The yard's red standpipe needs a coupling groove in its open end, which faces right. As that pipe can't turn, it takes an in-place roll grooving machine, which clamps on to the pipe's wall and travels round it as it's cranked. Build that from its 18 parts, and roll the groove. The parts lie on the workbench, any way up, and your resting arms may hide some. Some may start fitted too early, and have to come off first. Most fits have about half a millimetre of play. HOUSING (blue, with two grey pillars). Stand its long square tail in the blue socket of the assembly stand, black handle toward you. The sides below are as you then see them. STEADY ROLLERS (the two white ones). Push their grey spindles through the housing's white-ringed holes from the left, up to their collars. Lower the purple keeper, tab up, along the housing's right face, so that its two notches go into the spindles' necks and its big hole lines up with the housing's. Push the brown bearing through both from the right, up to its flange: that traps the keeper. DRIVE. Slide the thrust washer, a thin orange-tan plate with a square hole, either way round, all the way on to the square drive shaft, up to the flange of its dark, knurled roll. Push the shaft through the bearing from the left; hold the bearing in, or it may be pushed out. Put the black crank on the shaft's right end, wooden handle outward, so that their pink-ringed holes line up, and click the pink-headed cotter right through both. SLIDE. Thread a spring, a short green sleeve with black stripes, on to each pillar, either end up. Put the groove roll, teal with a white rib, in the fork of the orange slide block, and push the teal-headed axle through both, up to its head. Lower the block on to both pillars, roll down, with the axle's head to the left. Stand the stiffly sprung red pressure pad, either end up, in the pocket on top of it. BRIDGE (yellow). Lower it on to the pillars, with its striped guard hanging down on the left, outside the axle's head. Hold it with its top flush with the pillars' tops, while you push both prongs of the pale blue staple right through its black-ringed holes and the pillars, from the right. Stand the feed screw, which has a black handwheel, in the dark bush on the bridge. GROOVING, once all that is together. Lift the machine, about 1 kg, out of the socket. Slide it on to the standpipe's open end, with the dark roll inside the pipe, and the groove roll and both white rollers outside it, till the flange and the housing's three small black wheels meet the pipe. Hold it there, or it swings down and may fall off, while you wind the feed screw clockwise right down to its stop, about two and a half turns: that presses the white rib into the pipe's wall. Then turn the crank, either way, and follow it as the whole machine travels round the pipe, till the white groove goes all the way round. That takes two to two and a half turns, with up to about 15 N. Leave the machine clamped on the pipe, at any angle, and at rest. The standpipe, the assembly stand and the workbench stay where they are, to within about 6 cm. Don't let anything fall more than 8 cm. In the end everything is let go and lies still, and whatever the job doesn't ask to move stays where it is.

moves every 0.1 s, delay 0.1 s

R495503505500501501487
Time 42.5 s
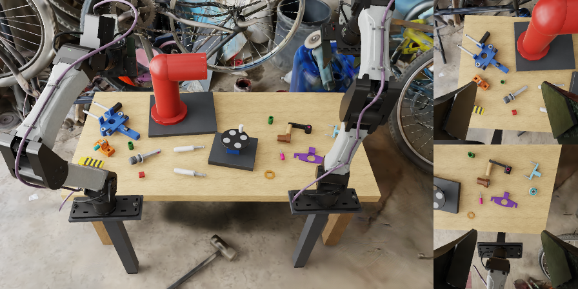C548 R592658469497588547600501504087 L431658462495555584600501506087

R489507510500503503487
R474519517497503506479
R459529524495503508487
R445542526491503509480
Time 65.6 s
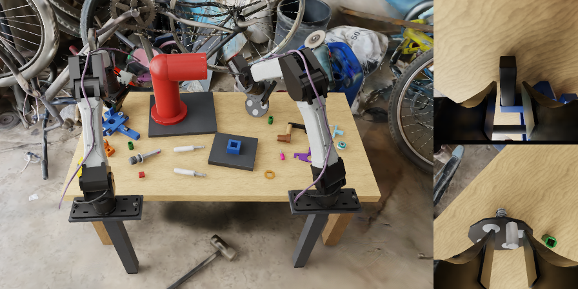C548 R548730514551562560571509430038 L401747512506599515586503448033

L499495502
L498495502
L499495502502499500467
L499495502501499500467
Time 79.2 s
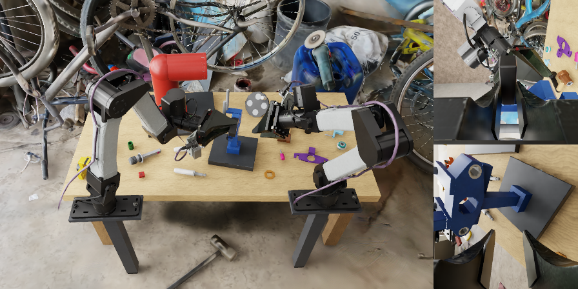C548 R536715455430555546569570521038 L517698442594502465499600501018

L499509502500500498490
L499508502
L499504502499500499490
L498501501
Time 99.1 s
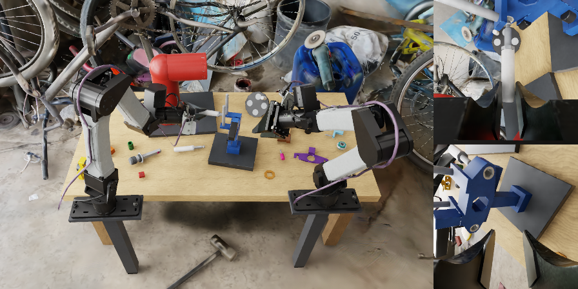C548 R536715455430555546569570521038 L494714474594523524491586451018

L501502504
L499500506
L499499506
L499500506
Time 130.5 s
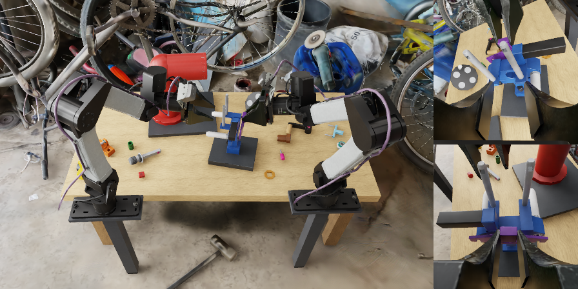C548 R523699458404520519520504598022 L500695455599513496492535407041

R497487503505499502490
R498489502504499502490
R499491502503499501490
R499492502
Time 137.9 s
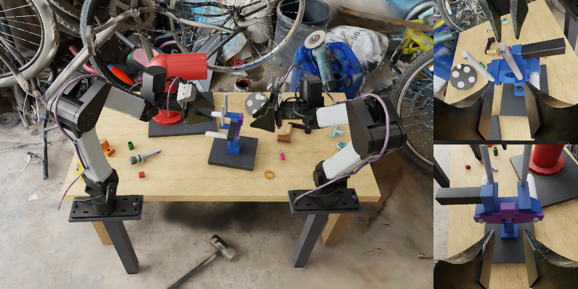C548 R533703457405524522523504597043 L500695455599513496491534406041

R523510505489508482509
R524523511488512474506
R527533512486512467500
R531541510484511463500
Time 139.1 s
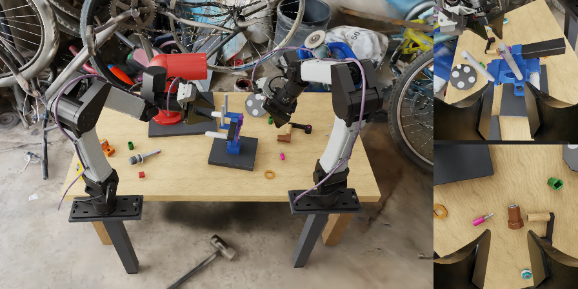C548 R558721474474595514531494595050 L500695455599513496491534406041

R522521505490488473500
R510530504494492484500
R507527491493495490500
R505522485492497493500
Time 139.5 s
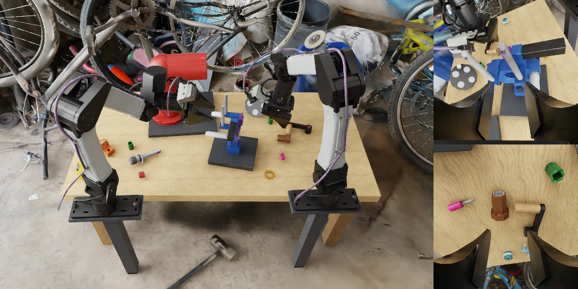C548 R562730479492599508522494597050 L500695455599513496491534406041

R504514482492497495500
R503508483492498496500
R503505485493498496500
R503505485493498496500
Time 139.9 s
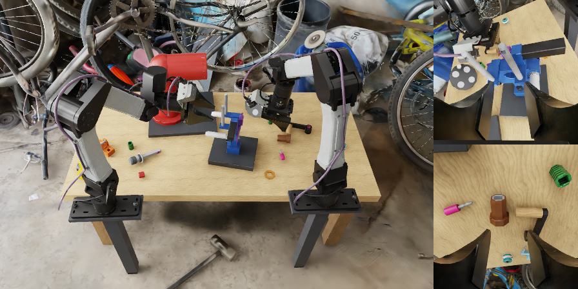C548 R562731478493600507521495598050 L500695455599513496491534406041

R502505485493498496500
R502505485493498497500
R502504487494499497500
R503502488495499498500
R504501489495500498500
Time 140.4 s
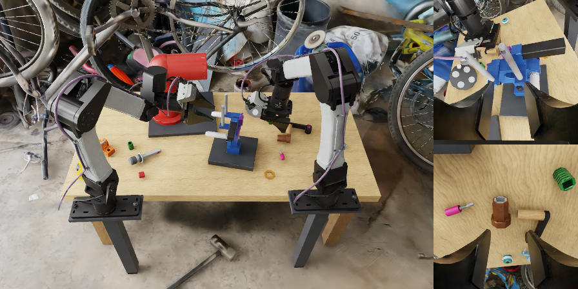C548 R562732477494600505520496598050 L500695455599513496491534406041

R504500490496500498500
R503500493497500499500
R501500496
R500500498
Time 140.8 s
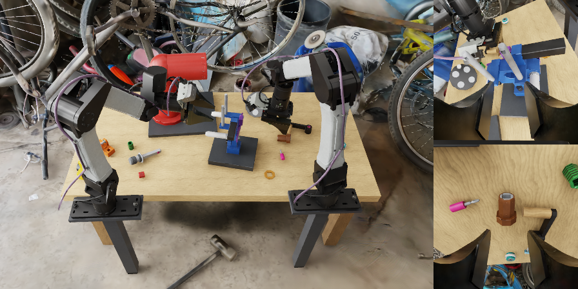C548 R563732475495600501520499598050 L500695455599513496491534406041

hold
hold
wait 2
R497505505503501501500
R494510510505502502500
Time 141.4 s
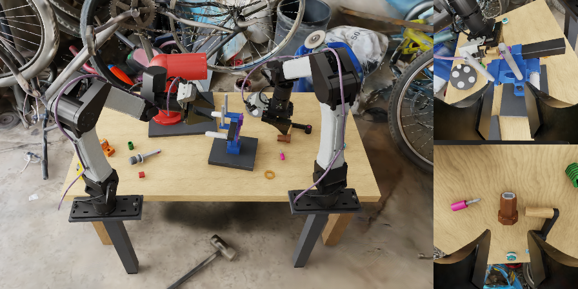C548 R563733474496600501519500598050 L500695455599513496491534406041

R493520512505502502500
R492528515506502502500
R494528513505502502494
R495524511505502502494
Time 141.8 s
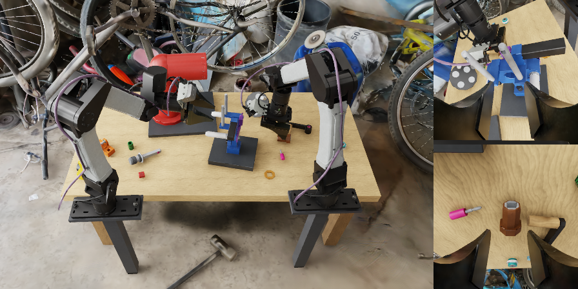C548 R563740473496600499519502598048 L500695455599513496491534406041

R495517512505502502494
R495515512505502502500
R496513510504502502500
R497512507503502501500
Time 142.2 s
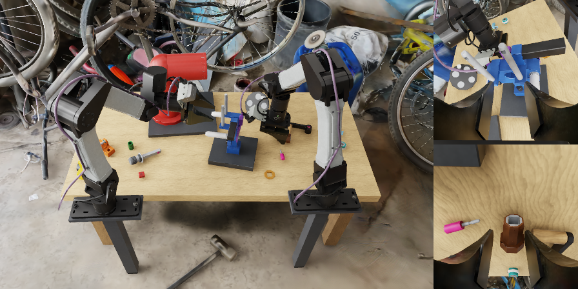C548 R563746473496600498519502598042 L500695455599513496491534406041

R497507507503502501500
R496504509504502502500
R496502509504502502500
R496502509504502502500
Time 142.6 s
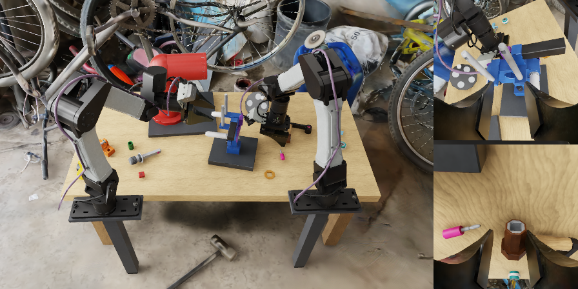C548 R563747472497600498519503598042 L500695455599513496491534406041

R496501509504502502500
R496501509504502502500
R497501508503502502500
R498501505502502501500
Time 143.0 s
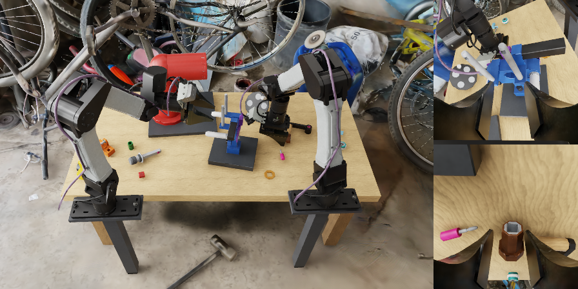C548 R562747474496600500519501598042 L500695455599513496491534406041

R499501503
hold
hold
hold
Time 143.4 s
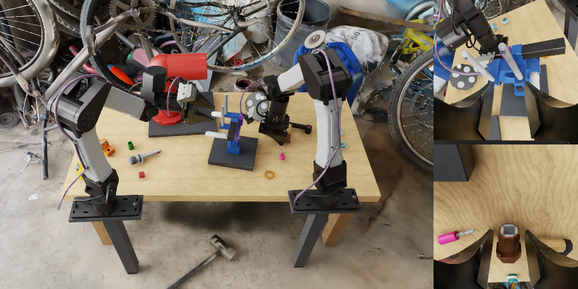C548 R562748474495600501520500598042 L500695455599513496491534406041

hold
R500500500500500500460
R500499500500500500460
R500499500500500500476
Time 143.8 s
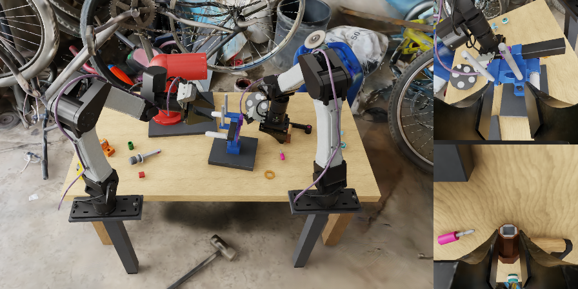C548 R562748475496600501521500598025 L500695455599513496491534406041

R500499500500500500476
R500499500500500500475
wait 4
R502494496498500499490
R503489492497500499490
R503482493497501499490
R502474495498502499490
R495474501501508500490
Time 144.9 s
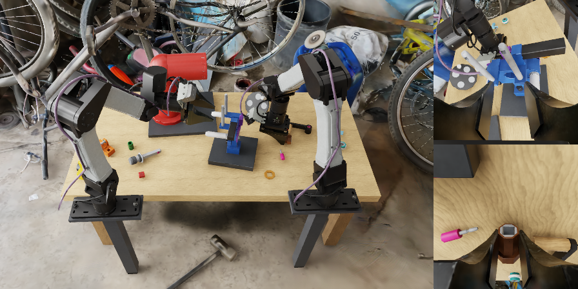C548 R563747472497600497522504597025 L500695455599513496491534406041

R489476507503514500490
R479481509504521500490
R473485508503526500490
R472490508502524500490
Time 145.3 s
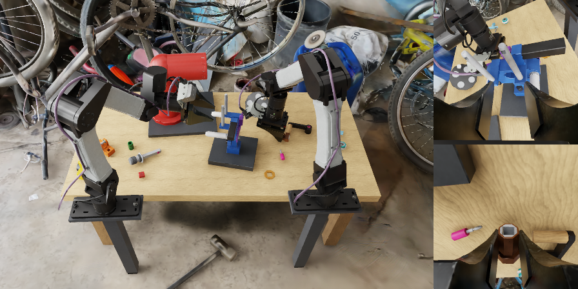C548 R557743475496600502537500593026 L500695455599513496491534406041

R476497508501520500490
R486507505500513499490
R493513504501506499490
R498514502500503498490
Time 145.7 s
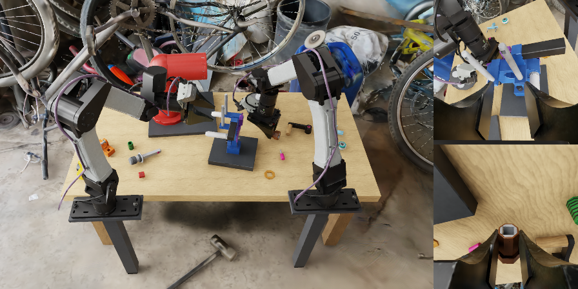C548 R552744476495600502550501586026 L500695455599513496491534406041

R500513501500501498490
R500508501
R499504502
R499502502
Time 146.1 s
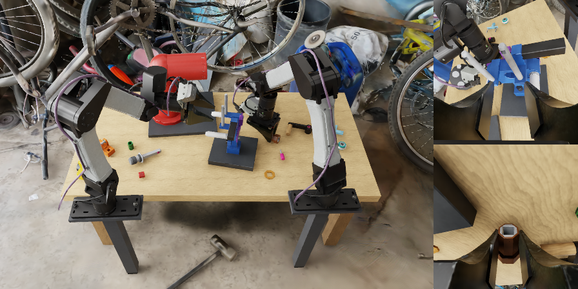C548 R552747476496600501551501586026 L500695455599513496491534406041

R499502502
R499502502
R499501501
R500501501
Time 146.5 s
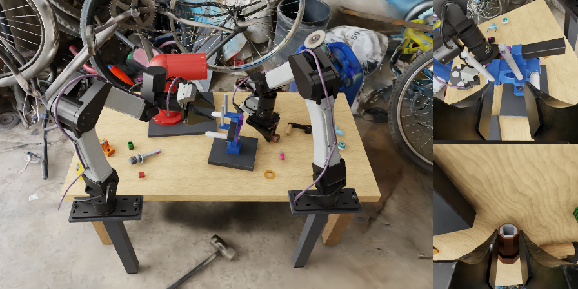C548 R551747476497600502551500586026 L500695455599513496491534406041

hold
hold
R501500500500500500524
R500500500500500500524
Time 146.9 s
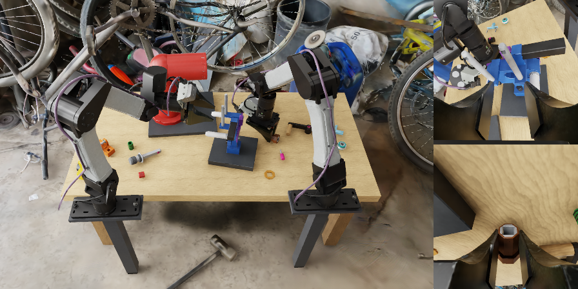C548 R551748477497600502551500586027 L500695455599513496491534406041

R500500500500500500521
hold
hold
hold
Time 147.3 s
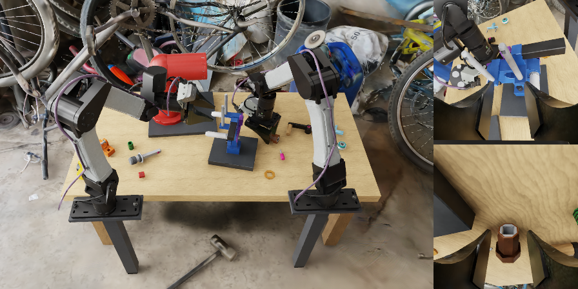C548 R551748477497600502551499586049 L500695455599513496491534406041

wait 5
R500494497499500500500
R501489494497500499500
R499482495497500499500
R497476496497500499500
R493470500
R490467503500500502500
R492463505501500508505
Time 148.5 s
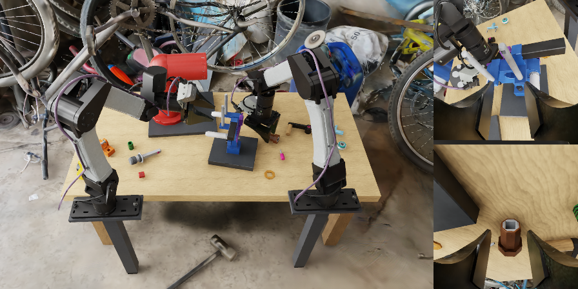C548 R550744477498600500551501586049 L500695455599513496491534406041

R494458505503500515505
R497450510509499525506
R501446514514498534500
R511457512520497539500
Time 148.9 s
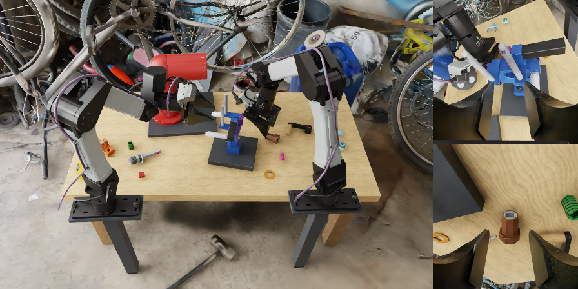C548 R550735478483598505552505585055 L500695455599513496491534406041

R513469512525495541500
R513479505528492538500
R510480504532490536500
R512475501536491532500
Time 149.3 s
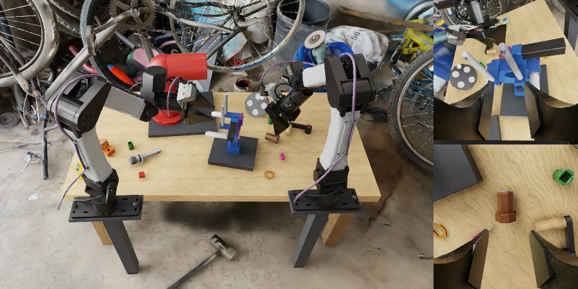C548 R560733473452585521554510584055 L500695455599513496491534406041

R515468500539492529500
R508474504532495521500
R499483508525496514500
R490492507515495508500
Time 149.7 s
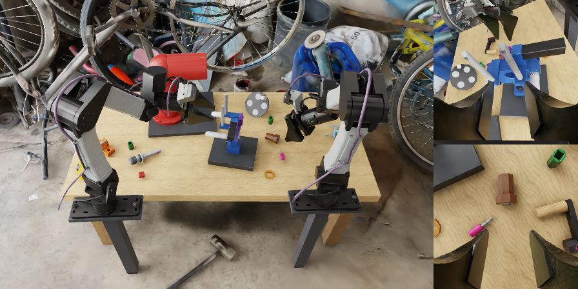C548 R566733468437567539555503584055 L500695455599513496491534406041

R489497502507495506500
R491494504506496504500
R492494504505496504500
R492493503505496504500
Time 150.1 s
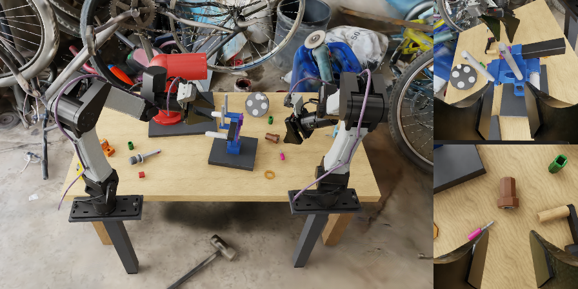C548 R565734468436566540554501584055 L500695455599513496491534406041

R493493503505496504500
R493492503505496504500
R493492503505496504500
R494493502504497503500
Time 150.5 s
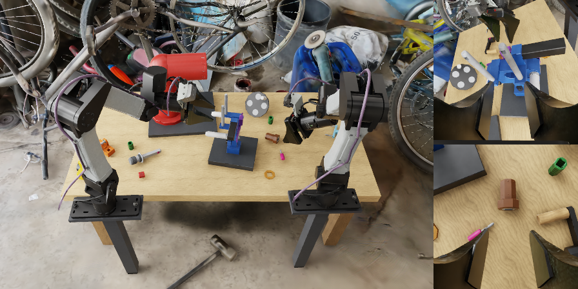C548 R565733469434564540553501585055 L500695455599513496491534406041

R496495502503498502500
R498496501502498501500
R499497501
R500498501
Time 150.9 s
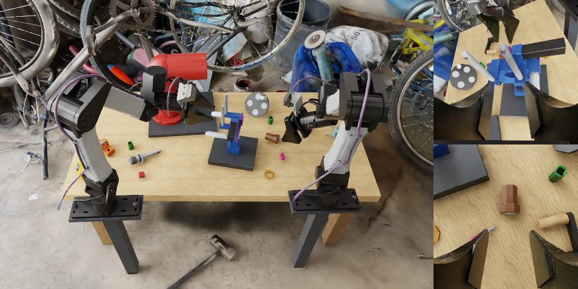C548 R564733469432562540551501586055 L500695455599513496491534406041

R501498501
hold
hold
hold
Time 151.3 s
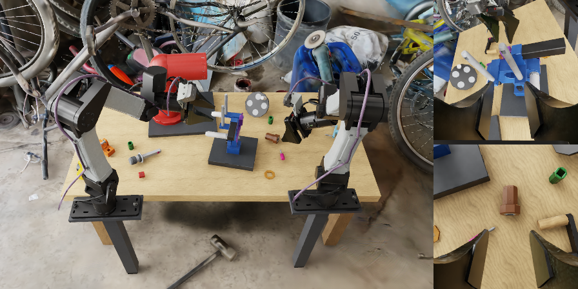C548 R563732469432561540550500586055 L500695455599513496491534406041

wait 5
R500498508503502499500
R499497516507503499500
R494502521508503499500
R490509523508503500500
R489519516503503500500
R491528508499503500500
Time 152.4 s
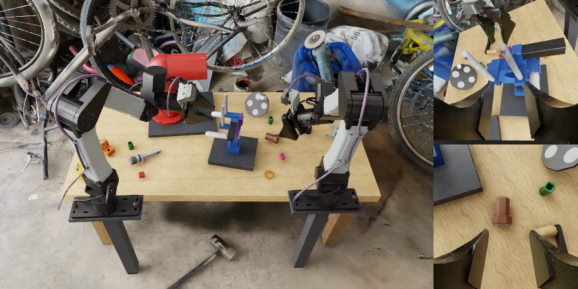C548 R560732474431558543549494587055 L500695455599513496491534406041

R493527503497504499495
R495524501498504499495
R496521501498504499500
R497521501498503499500
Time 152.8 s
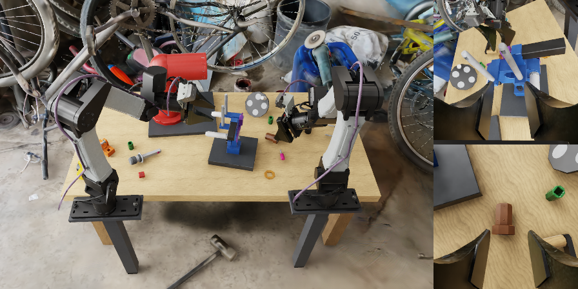C548 R557738475431559542550496587051 L500695455599513496491534406041

R497521498496503499500
R497521495495503499500
R499517496496503499500
R501514497497503499500
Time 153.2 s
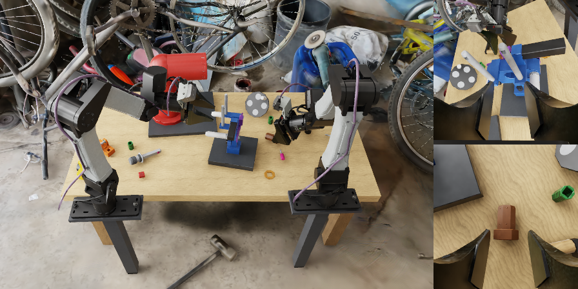C548 R556741474431560540549498587051 L500695455599513496491534406041

R502512497498503499500
R502511497498503499500
R502511497498503499500
R502512496498503499500
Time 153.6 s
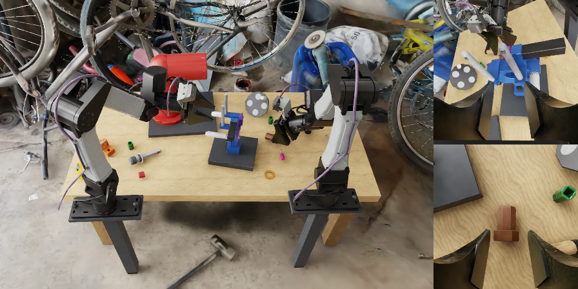C548 R556741475431560541550498587051 L500695455599513496491534406041

R501510496498502499500
R501506498
hold
hold
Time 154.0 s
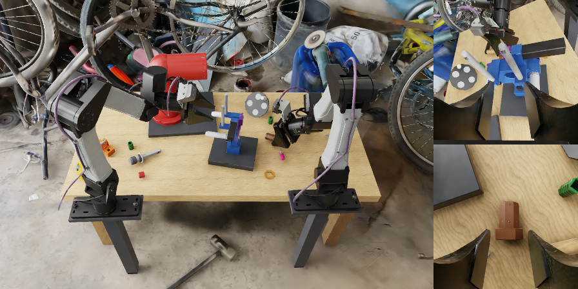C548 R556744474432561541551499586051 L500695455599513496491534406041

hold
hold
hold
R500501499499500500460
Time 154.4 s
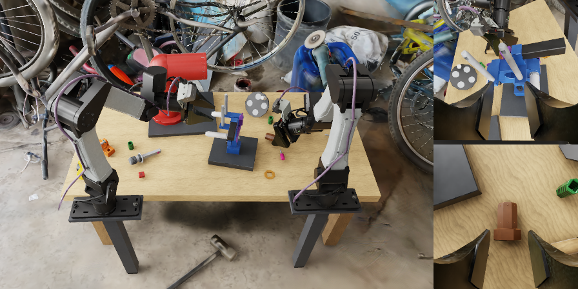C548 R556744474433561542551499586051 L500695455599513496491534406041

R500500499499500500460
R500500499499500500465
R500500499499500500467
R500500499499500500467
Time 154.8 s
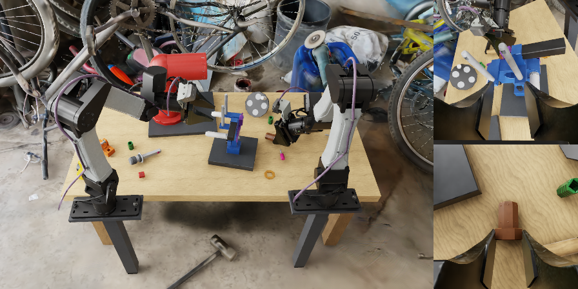C548 R556744474433561542552499586034 L500695455599513496491534406041

R500500499499500500467
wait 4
R500498495497500500490
R500496491495500500490
R500489491495500500490
R500484492495500500490
R497478492497498501490
